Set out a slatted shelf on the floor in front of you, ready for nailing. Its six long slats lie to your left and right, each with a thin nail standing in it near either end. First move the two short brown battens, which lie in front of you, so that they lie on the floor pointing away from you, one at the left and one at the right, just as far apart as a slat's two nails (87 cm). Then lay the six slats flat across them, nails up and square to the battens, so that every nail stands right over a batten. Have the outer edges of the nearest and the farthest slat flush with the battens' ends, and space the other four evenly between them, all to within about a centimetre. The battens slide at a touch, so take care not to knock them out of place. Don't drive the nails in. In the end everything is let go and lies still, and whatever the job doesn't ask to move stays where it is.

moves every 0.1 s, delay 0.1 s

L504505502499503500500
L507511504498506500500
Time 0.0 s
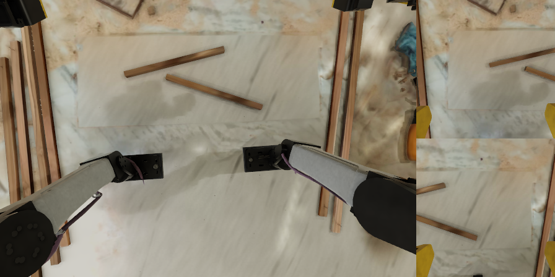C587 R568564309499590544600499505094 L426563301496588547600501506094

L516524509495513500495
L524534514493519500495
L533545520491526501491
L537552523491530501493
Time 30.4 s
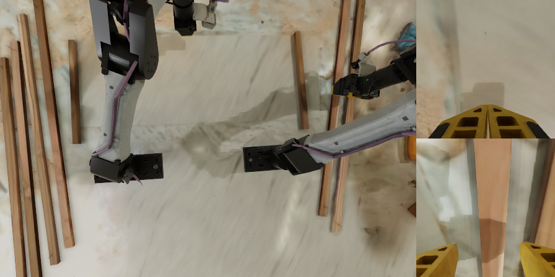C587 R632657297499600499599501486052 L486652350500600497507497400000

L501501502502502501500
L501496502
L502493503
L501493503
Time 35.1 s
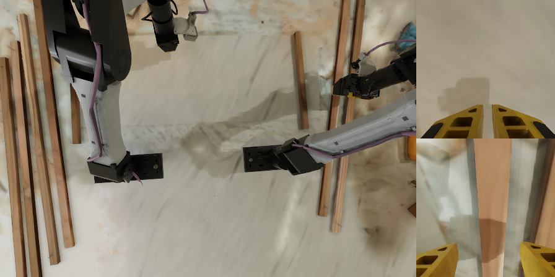C587 R632657297499600499599501486052 L468651334497599490525491404008

L435489477510470499509
L434491474509470500506
L433491472508470500508
L432491471508471500506
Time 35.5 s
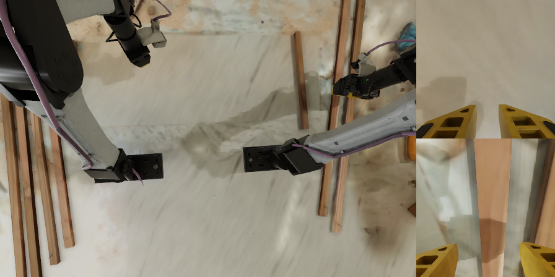C587 R632657297499600499599501486052 L445650322499600492554494416019

L432491469507471501508
L432492467507471501506
L432492466506472501508
L432493464505472502506
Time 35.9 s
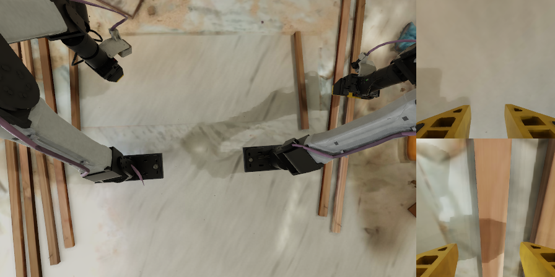C587 R632657297499600499599501486052 L422649309501600494578496437029

L432494464505473502508
L432494462504474502506
L432494461503474502508
L432494460503475502505
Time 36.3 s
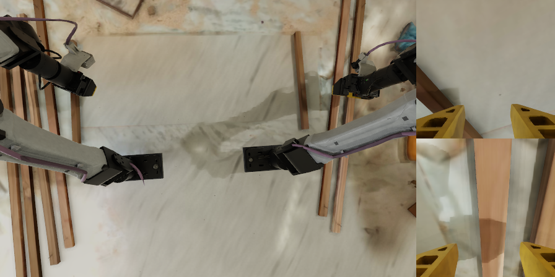C587 R632657297499600499599501486052 L399649296502600496594497466038

L431494461503475502508
L431495462502476502506
L435500461501476500508
L440503460500477498505
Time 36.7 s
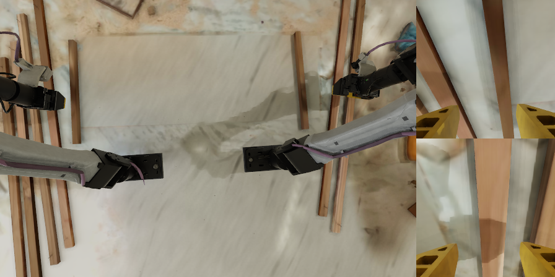C587 R632657297499600499599501486052 L374647283499600500600501496048

L461514471499484498500
L480525483499490498500
L498527493499496498500
L502524500
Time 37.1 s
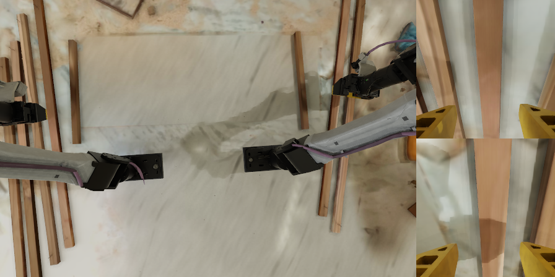C587 R632657297499600499599501486052 L360652273501600499599499514051

L501514501
L501507501
L503505500
L504505500
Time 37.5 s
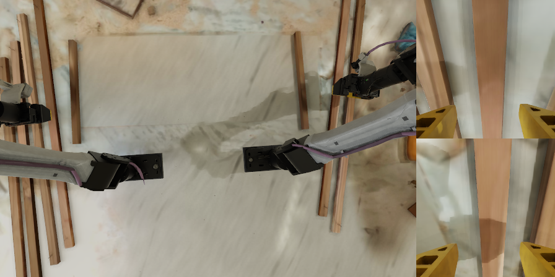C587 R632657297499600499599501486052 L359655273501600499599500514051

L505505499
L505505499
L505505499
L505505499
L505505499
L505505499
L505505499
L505505499
L505504499
L504503500
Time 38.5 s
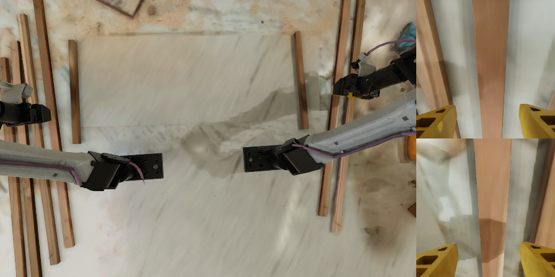C587 R632657297499600499599501486052 L360656273501600499599500515051

L502501501
hold
hold
L501506501
L502511501
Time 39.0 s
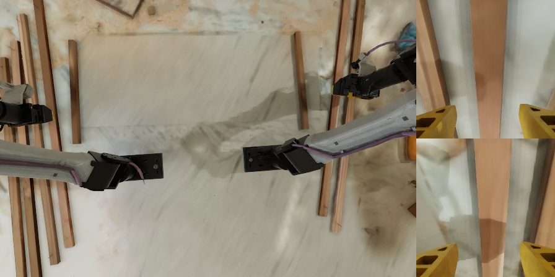C587 R632657297499600499599501486052 L360656273501600499599499515051

L502516501
L502518501
L500517502
L498515502
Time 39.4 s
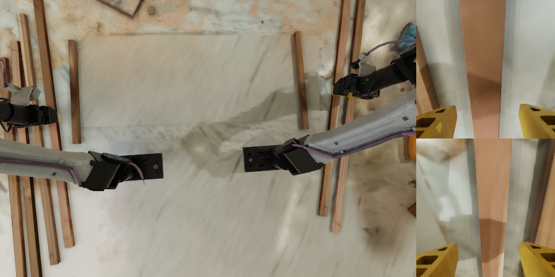C587 R632657297499600499599501486052 L361661273502600498599498515051

L498514503
L498513503
L498509502
L499504502
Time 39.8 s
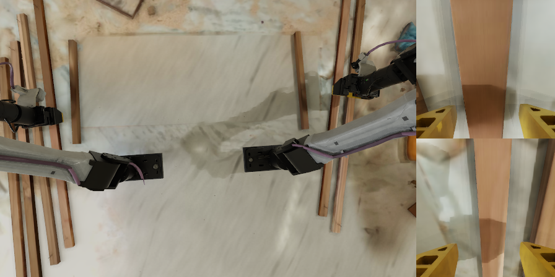C587 R632657297499600499599501486052 L361666273502600498599499515051

L499501502
L499501502
L499501501
L498501502
L499501502
L499501502
L499501501
L499501501
L499501501
L499501502
L499501502
L499501501501501500460
L499501501501501500460
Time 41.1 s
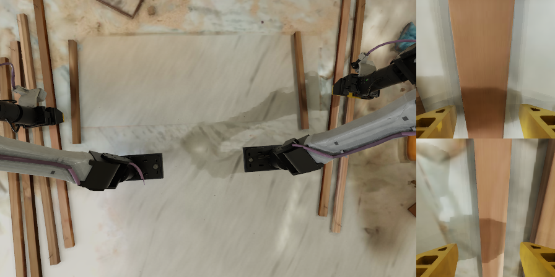C587 R632657297499600499599501486052 L361666273501600499599499516042

L501501501501501499467
L501501500501501499474
L501501500501501499474
L501501500501501499474
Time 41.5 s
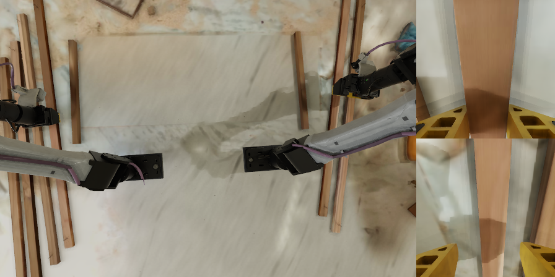C587 R632657297499600499599501486052 L361666273501600499599500516027

L501493501
L501484500
L501465500
L501445500
L501425501
L497411505501502503490
L513418517502509503490
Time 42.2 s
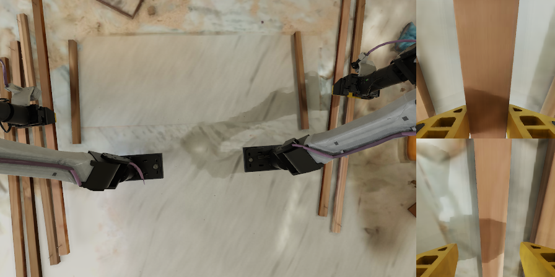C587 R632657297499600499599501486052 L363656273504600498599496515027

L535431527501516502490
L561455536500523500490
L576474538499527498490
L578484538499528499490
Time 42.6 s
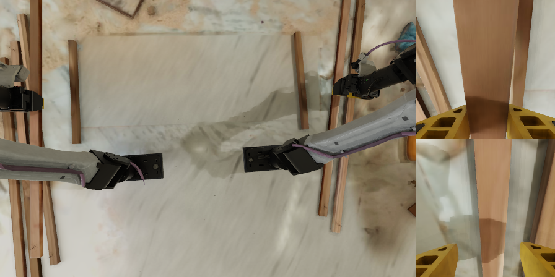C587 R632657297499600499599501486052 L373640283500600500600500498027

L573486539500528500490
L568484543502527502490
L565482545504526503490
L566483545504526503490
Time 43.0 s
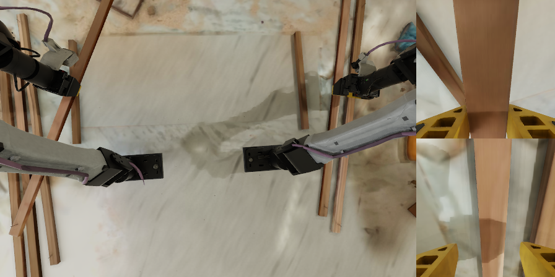C587 R632657297499600499599501486052 L400640296503600496593496464027

L566483544504525502490
L565483546504524502490
L564483549504524501490
L565487550503524501490
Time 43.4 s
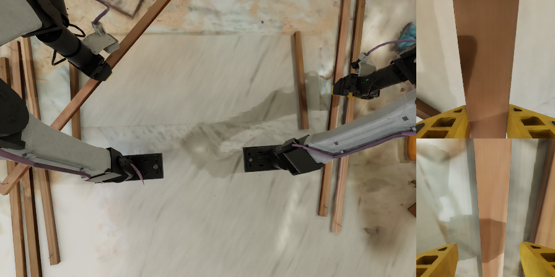C587 R632657297499600499599501486052 L424638310501600497577497436027

L566490546501524501490
L568491544500525501490
L567489543500526501490
L567488544501527500490
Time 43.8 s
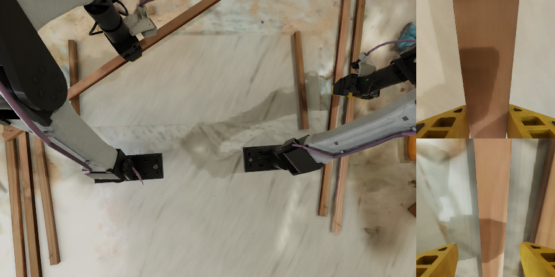C587 R632657297499600499599501486052 L447639326500600499555499417027

L566488542500527501490
L566488541500528501490
L567488539499529501490
L555501530498525501490
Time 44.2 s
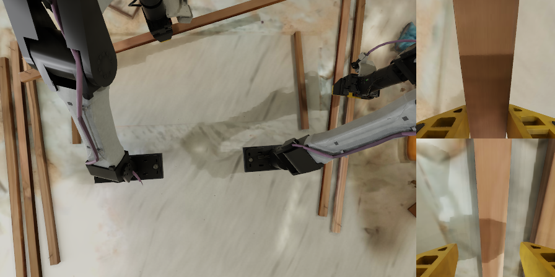C587 R632657297499600499599501486052 L472639343500600501528501404027

L542515521497521502490
L519526505495513503490
L505531497495508503490
L495521495497503502490
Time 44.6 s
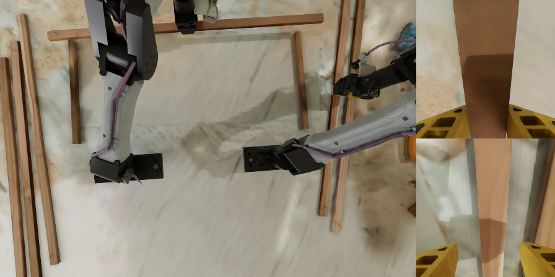C587 R632657297499600499599501486052 L488648351500600500507500400027

L495510501
L497500506
L498495508503501499490
L497493506
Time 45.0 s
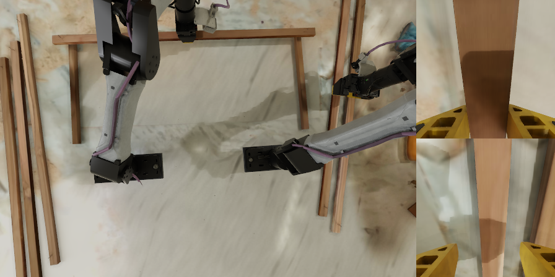C587 R632657297499600499599501486052 L487654349499600497506497400027

L497493504
L497493503
L496493503
L496493503
L496493503
L496493503
L496493503
L496493503
L496493503
L496493503
R501505500 L495497504
R502510499 L494500505501499501490
R503516499 L493504506
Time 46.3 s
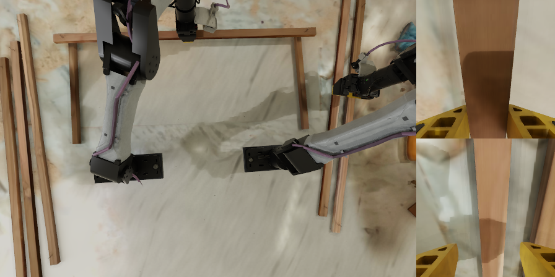C587 R632657297499600499599500486052 L487655349499600498505498400027

R502522499 L491506507
R500526498 L491505508
R498528497 L490504509
R498526496 L491503508
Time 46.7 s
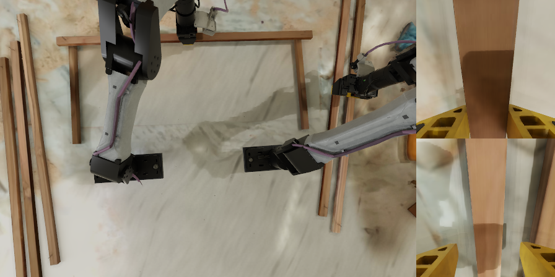C587 R633660298501600500599499486052 L487659350499600497505497400027

R498525497 L492503507
R498520497 L493503505
R498516496 L493504504
R497512496 L493502504
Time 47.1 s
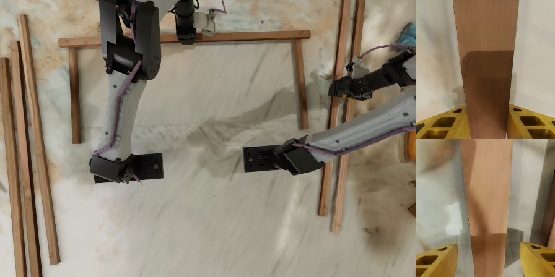C587 R633664298501600500599499486052 L486661350499600498506498400027

R497511496 L493502504
R497511495 L495502503
R496511495 L497501504
R496511495 L497501504
R496511495 L497501504
R496511495 L497501504
R496511495 L497501504
R497510495 L497501504
